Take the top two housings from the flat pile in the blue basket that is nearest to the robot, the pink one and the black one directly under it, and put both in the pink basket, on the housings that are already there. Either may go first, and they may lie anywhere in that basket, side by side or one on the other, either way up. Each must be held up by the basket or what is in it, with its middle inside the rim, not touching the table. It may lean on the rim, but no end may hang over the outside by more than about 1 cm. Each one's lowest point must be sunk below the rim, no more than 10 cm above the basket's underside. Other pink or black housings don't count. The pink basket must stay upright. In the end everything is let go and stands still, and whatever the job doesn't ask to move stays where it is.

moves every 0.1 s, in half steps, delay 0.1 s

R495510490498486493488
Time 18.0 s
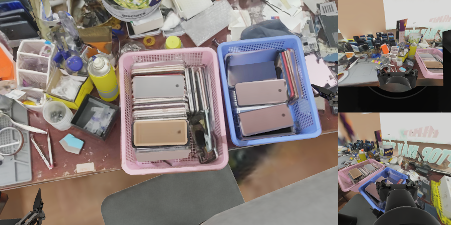C575 R597716332445557561574499567090e608699204 L417716264496557582600499506089e464674127

R489518482495472484488
R490524478492466481492e594434507
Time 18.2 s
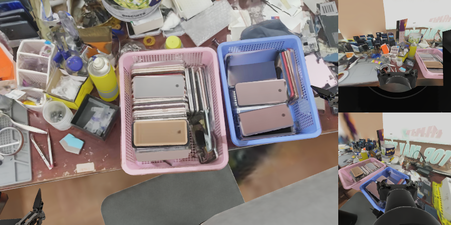C575 R596717331443559557570497572083e611698204 L417716264496557582600499506089e464674127

R488524477492464481500e601422507
R492530472490464478500
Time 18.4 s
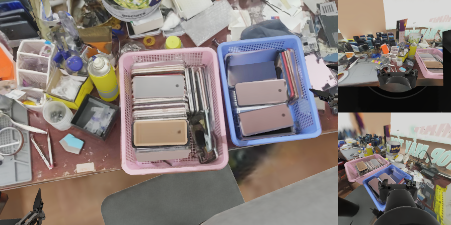C575 R594719329441564549560494580079e619692205 L417716264496557582600499506089e464674127

R489526475492464481500
R488526477492464481500e578426531
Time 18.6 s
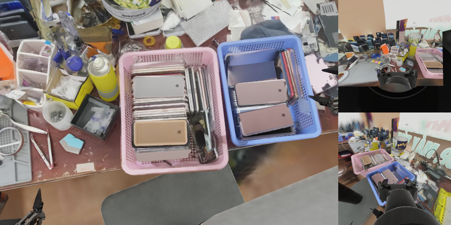C575 R593722326440569540549493587079e627686207 L417716264496557582600499506089e464674127

R488526477492464479500e582412532
R492528472490464478500
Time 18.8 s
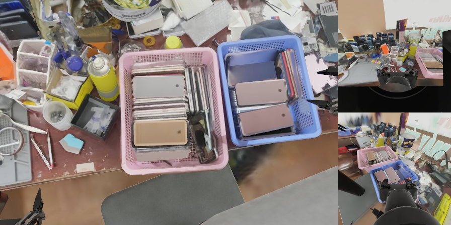C575 R592724324441575528534491594079e635678211 L417716264496557582600499506089e464674127

R490526474492464481500
R489526475492464481500e557422552
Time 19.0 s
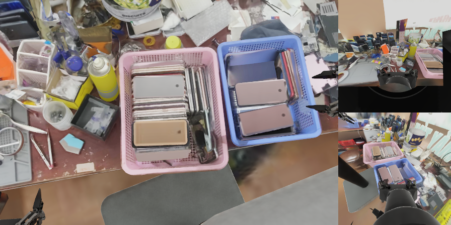C575 R590727321443580519521492597079e641671216 L417716264496557582600499506089e464674127

R488524477492464481500e557410558
R493524475492466479500
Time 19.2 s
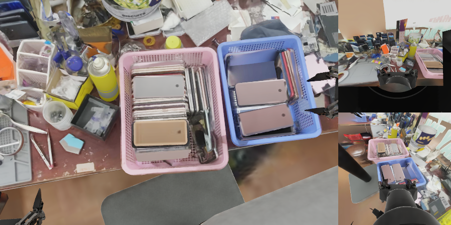C575 R589728320445583513512493599079e645666219 L417716264496557582600499506089e464674127

R492520479495472484500
R491516482495478488500e527438546
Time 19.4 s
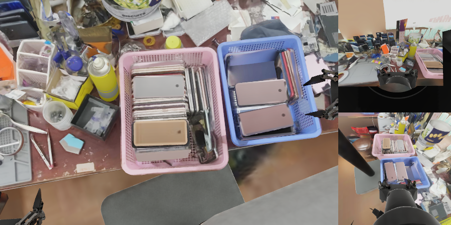C575 R588731317451587504498495600079e649658226 L417716264496557582600499506089e464674127

R495510488496488492500e525436535
R500510487496488492500
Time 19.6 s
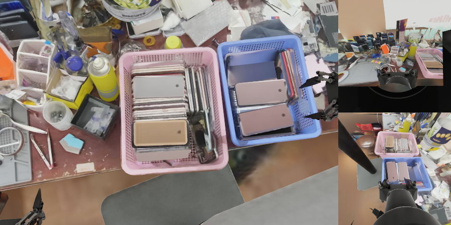C575 R588732317452588501495495600079e651655228 L417716264496557582600499506089e464674127

R499508489496486492500
R497508491496486492500e512462535
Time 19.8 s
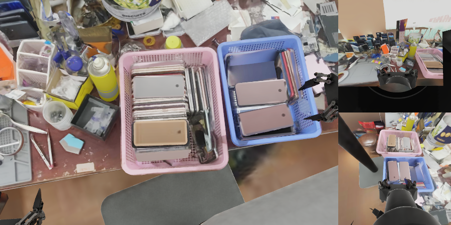C575 R587732315455589498489497599079e652650232 L417716264496557582600499506089e464674127

R497510491496488492500e510456535
R499510491496488492500
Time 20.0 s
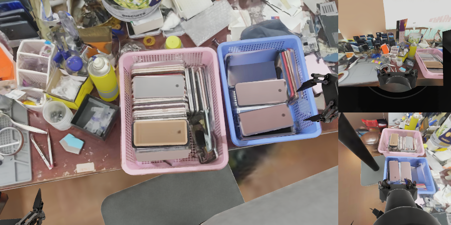C575 R587733315456590496486498599079e653648234 L417716264496557582600499506089e464674127

R496508492498488493500
R499504496499492496500
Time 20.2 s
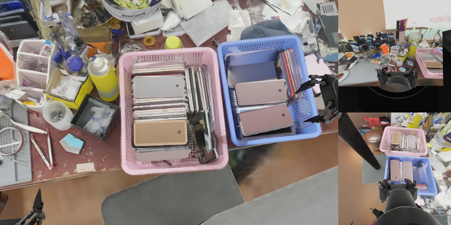C575 R587734314459591493482499598079e654645237 L417716264496557582600499506089e464674127

R500502494e502486507
R501502496e503488505
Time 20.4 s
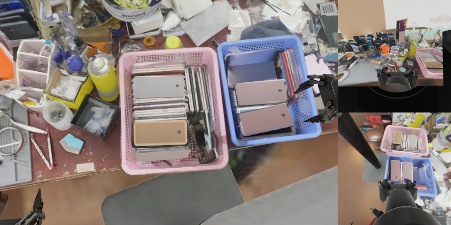C575 R587734314460591492480500598079e654644238 L417716264496557582600499506089e464674127

hold
hold
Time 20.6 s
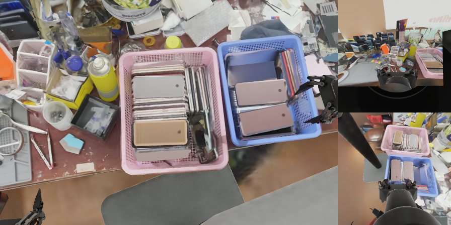C575 R587734313460591492480500598079e654643238 L417716264496557582600499506089e464674127

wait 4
R478508497
R458516495500502500500
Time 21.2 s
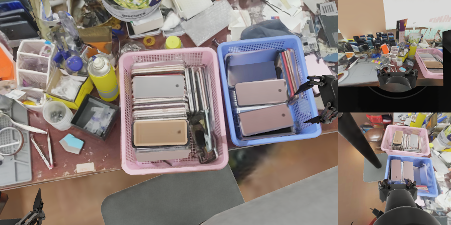C575 R586735314460592493481499598079e654643239 L417716264496557582600499506089e464674127

R439524487
R433526487500500500500
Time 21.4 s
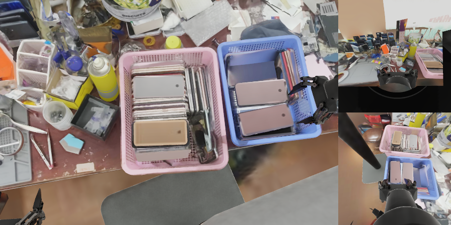C575 R580737313460591493482499598079e654642242 L417716264496557582600499506089e464674127

R454518487
R460528487497500501500
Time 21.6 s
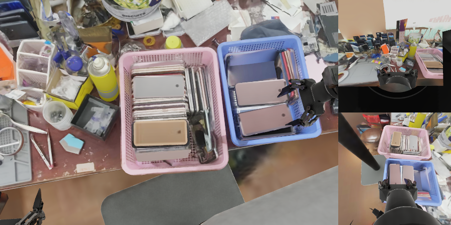C575 R575739313460592493482499598079e654641245 L417716264496557582600499506089e464674127

R460542494
R472534489
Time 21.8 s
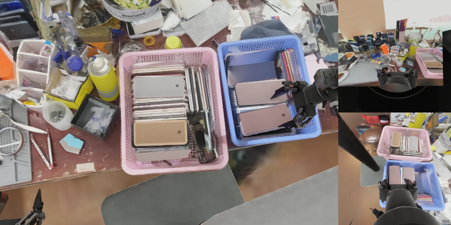C575 R571742312459591494483499599079e654640248 L417716264496557582600499506089e464674127

R490532493
R498536499
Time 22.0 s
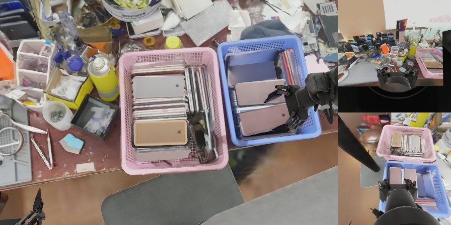C575 R569745312459591493482499598079e654639252 L417716264496557582600499506089e464674127

R501534496
R501528496
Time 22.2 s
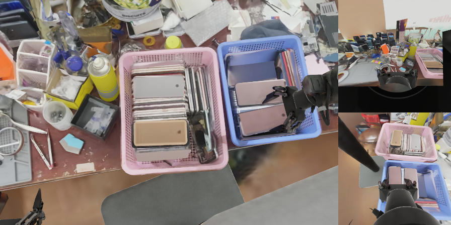C575 R568749312459591493482499598079e653638254 L417716264496557582600499506089e464674127

R501526496
R504520495
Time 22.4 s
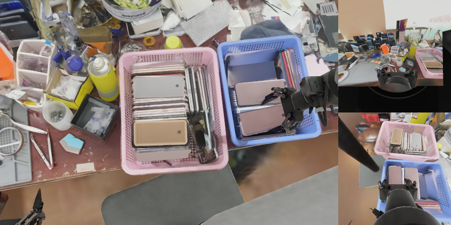C575 R568752312459591493482499598079e653637256 L417716264496557582600499506089e464674127

R504514495
R503512497
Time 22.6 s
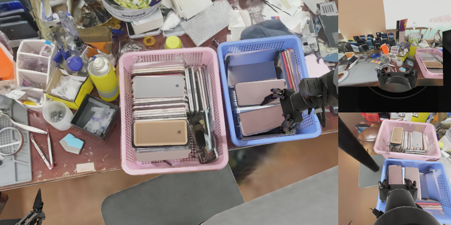C575 R568753312459591493482499598079e653637258 L417716264496557582600499506089e464674127

R503508497499500497476
R503504497499500497476
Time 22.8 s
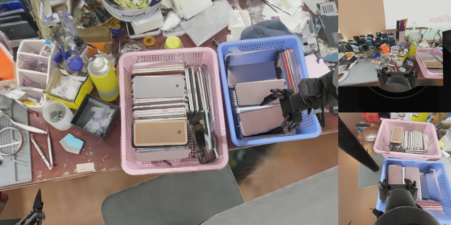C575 R569754312460591493482500598071e653637258 L417716264496557582600499506089e464674127

R501502498500500500484
R499502496500500500489
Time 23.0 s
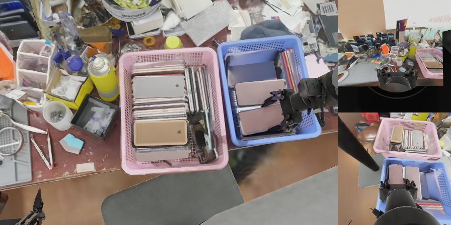C575 R569754312460591493482500598067e653637258 L417716264496557582600499506089e464674127

R501502496500500500489
R501502496500500500489
R501490496
R501478496
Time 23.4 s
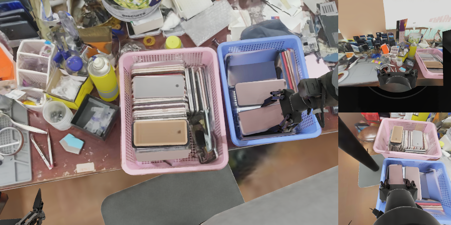C575 R569753311460591493482500598067e653637258 L417716264496557582600499506089e464674127

R500482500
R499494502
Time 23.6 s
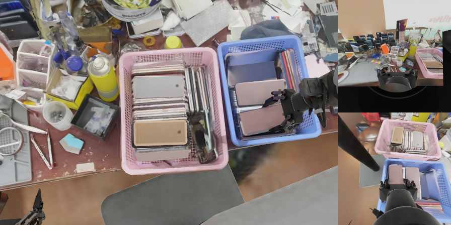C575 R569751311460591493482500598067e653638256 L417716264496557582600499506089e464674127

hold
hold
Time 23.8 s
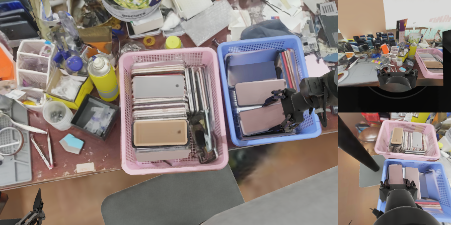C575 R569751311460591493482500598067e653638255 L417716264496557582600499506089e464674127

R498460499
R496422501
R464412522503506503490
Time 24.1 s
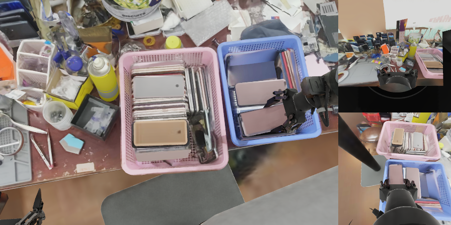C575 R569746310461592492482501598067e653639253 L417716264496557582600499506089e464674127

R440422529503510503490
R426452527502506501490
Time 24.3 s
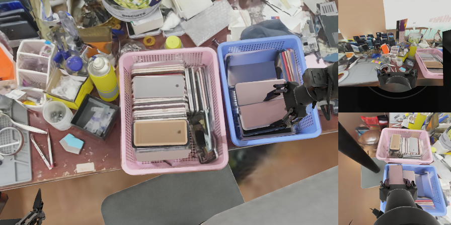C575 R565738312460591494486501599067e653640252 L417716264496557582600499506089e464674127

R426480527
R430496522500500500490
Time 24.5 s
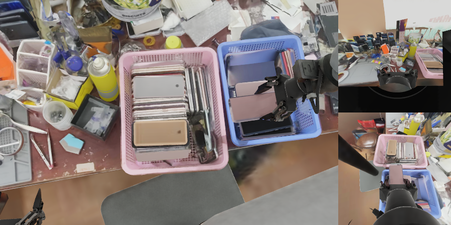C575 R555734316459591496489500599067e652637261 L417716264496557582600499506089e464674127

R433500521500504500490
R434502523501504498490
